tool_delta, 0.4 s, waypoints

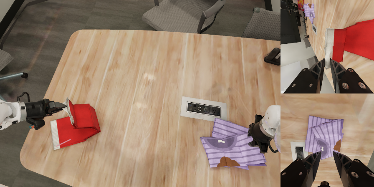R 453 864 238, 0 100 0, -13 0 -99, 34. L -345 856 383, 74 57 36, -55 82 -16, 12. Camera 1054, 0 89 46, 100 0 0

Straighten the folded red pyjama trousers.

R500500500500500500499 L500594473500500499488
